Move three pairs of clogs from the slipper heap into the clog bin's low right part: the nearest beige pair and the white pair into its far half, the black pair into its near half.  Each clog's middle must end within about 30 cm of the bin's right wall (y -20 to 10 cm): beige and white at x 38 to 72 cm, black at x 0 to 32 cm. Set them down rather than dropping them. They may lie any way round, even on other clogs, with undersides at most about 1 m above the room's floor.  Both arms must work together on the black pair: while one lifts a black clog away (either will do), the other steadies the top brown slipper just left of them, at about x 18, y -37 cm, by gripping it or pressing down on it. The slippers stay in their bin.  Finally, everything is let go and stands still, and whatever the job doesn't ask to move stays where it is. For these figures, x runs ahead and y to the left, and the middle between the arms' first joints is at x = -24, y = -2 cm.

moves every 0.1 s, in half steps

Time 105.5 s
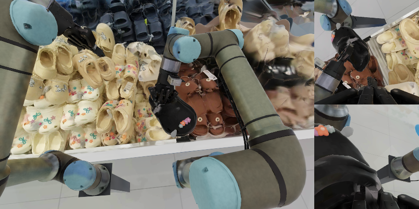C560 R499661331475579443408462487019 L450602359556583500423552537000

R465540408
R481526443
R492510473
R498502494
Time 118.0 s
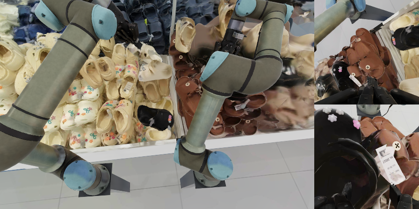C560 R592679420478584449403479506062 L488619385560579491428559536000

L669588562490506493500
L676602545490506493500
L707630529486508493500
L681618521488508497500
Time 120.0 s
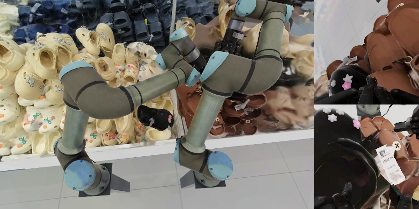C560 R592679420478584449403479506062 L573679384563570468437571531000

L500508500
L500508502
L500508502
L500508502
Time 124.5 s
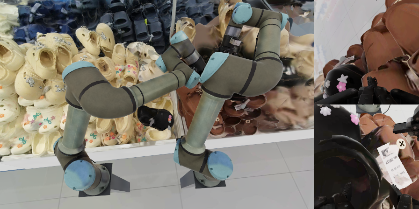C560 R591686416479584449402479507062 L574683385564570468437571531000

R495514488 L498508500
R497514488 L498508500
R495518488 L498508500
R495516488 L498508500
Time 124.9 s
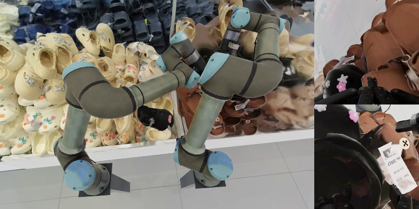C560 R590690414479584449402479507062 L574683385564570468437571531000

R498508492 L498508500
R498504494 L498508500
R498502496502500500460 L498508500
R500500498502500500460 L498508500
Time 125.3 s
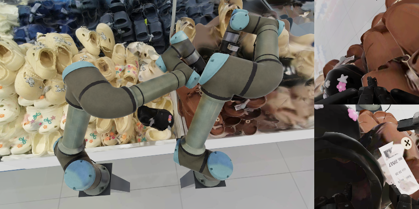C560 R589691413479584449402479507061 L574683385564570468437571531000

R500496500500500500460 L498508500
R500498500500500500460 L498508500
R500498498500500500464 L498508500
R500500500500500500464 L498508500
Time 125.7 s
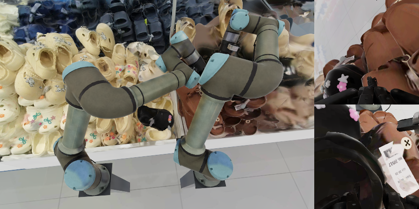C560 R589691413479584450402479507036 L574683385564570468437571531000

R500498498500500500464 L498508500
L498508500
L498508500
L498508500
L498508500
R504478502 L498508500
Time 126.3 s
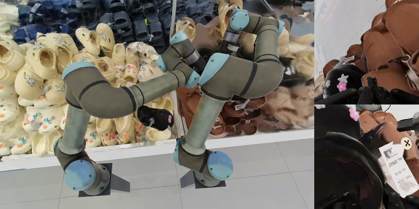C560 R589691413479584450402479507036 L574683385564570468437571531000

R506460504 L498508500
R506444506 L498508500
R506448504 L498508500
R504442500502498500490 L498508500
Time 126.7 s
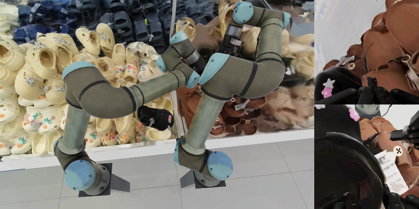C560 R590683413479584450402479507036 L574683385564570468437571531000

R504438496504496500490 L498508500
R501430490504494502490 L498508500
R499424486506494502490 L498508500
R497420482506494502490 L498508500
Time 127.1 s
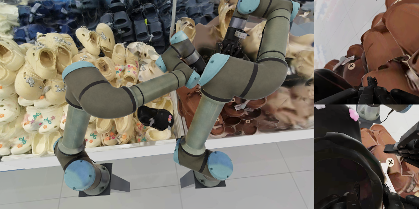C560 R590671412479584451403478503036 L574683385564570468437571531000

R497418482506494502490 L498508500
R497418482506494502490 L498508500
R497420482506492502490 L498508500
R497420480506492502490 L498508500
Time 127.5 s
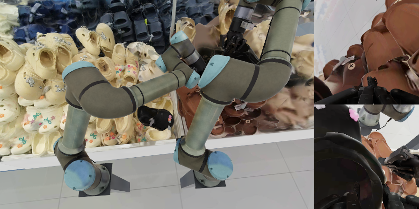C560 R589656408480586453403476498036 L574683385564570468437571531000

R497420482506492502490 L498508500
R497418480506494502490 L498508500
R497418480508494502490 L498508500
R499448488504496502490 L498508500
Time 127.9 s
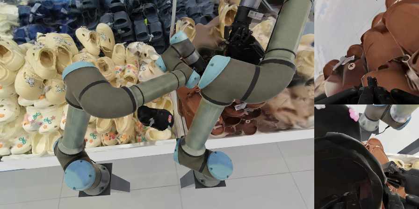C560 R588640404481588456404475492036 L574683385564570468437571531000

R500478496 L498508500
L498508500
L498508500
L498508500
L498508500
L498508500
L498508500
L484484499
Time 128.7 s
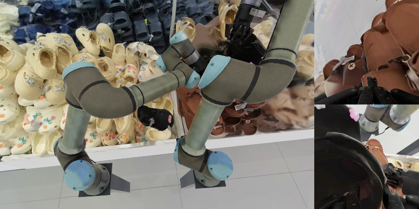C560 R588638404481588456404474492036 L574683385563570468437571531000

L470460498
L442438491502498500540
L425434485506498500540
L405436480508496502540
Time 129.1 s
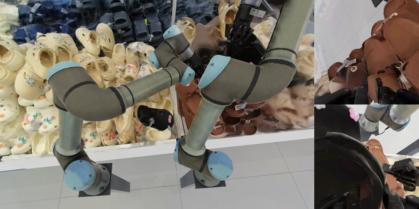C560 R588638404481588456404474492036 L563673383563571470436570532021

L401436480508496504540
L397436478506496502540
L397434478506496502540
L397436478508496502534
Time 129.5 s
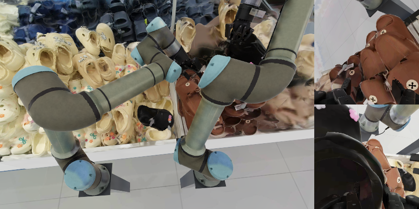C560 R588638404481588456404474492036 L545661379563574474434568533074

L397436478508496504520
L397436478508496504507
L397436480506496504500
L397436478508496502500
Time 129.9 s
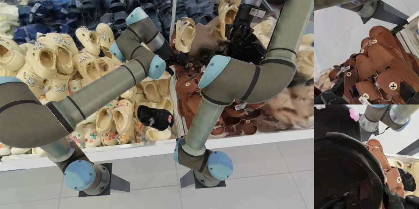C560 R588638404481588456404474492036 L526649375561576479432564534087

L397438478508496502500
L397438478508496502500
L397438478506496504500
L397438478506496504500
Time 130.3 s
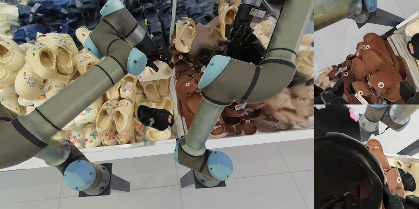C560 R588638404481588456404474492036 L507638371560578484429561535087

L397436478506496504500
L397434480508496502500
L397434478508496502500
L397436478508496502500
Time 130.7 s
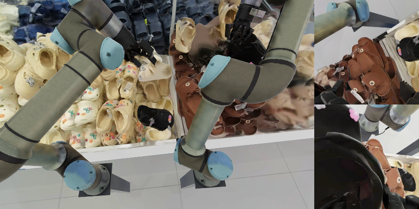C560 R588638404481588456404474492036 L491628368559580489428559536087

L397436478508496502500
L397436478508496502500
L397436478508496504500
L399436478508496504500
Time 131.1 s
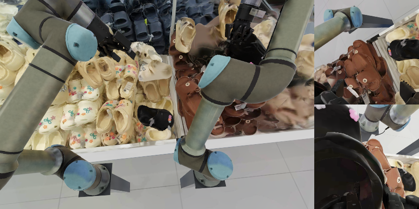C560 R588638404481588456404474492036 L470615363557582494425555537087

L399436478508496504500
L397436478506496502500
L397436478506496502500
L435460484
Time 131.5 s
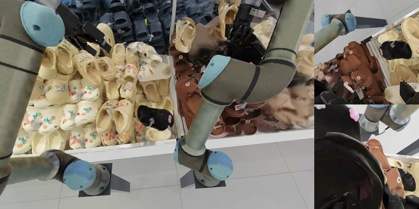C560 R588638404481588456404474492036 L451603359556583499423552537087

L474484492
hold
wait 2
R470506504
R391518511504500506490
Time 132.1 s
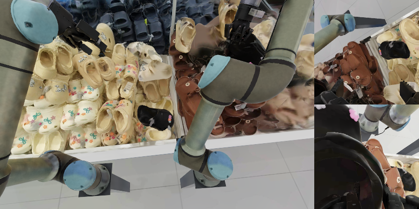C560 R585639405480587456404474492036 L450602359556583500423552537087

R279534511505500512490
R186542489505500518490
R279528483501500512490
R262530452497500514490
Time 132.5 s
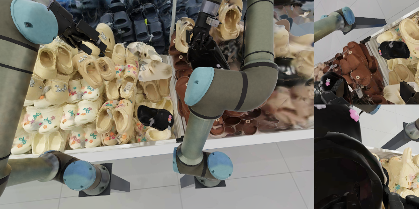C560 R543646404473586457406466491036 L450602359556583500423552537087

R233534414495500516490
R266528420495498514490
R309520406493498512490
R334520402491498511490
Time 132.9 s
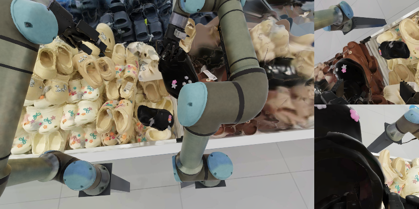C560 R500651388466582453410458492036 L450602359556583500423552537087

R334520394491498511490
R431506450498500506490
R483500487
hold
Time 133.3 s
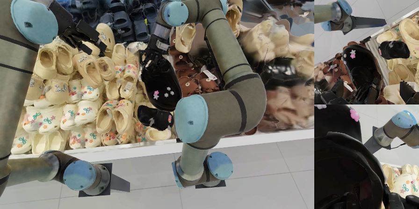C560 R486653379463579451411454493036 L450602359556583500423552537087

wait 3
R496510504
R491544519
R482592539498502502490
R473638554
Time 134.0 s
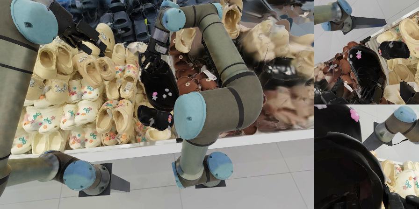C560 R483664384462579452412453494036 L450602359556583500423552537087

R466672558498504504490
R465694550500504504490
R466704536500504506490
R469700520500502506490
